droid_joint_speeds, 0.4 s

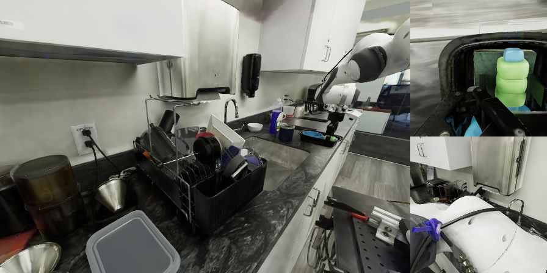R joints -56 61 -29 -69 31 124 -75, 201 -727 47, 1 -1 -100, 26 96 -1, 56. Camera 305 480 402, 54 -77 -34, -82 -58 -1

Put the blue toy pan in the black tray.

[0.11, -0.22, -0.09, -0.07, -0.05, -0.15, 0.06, 0.37]
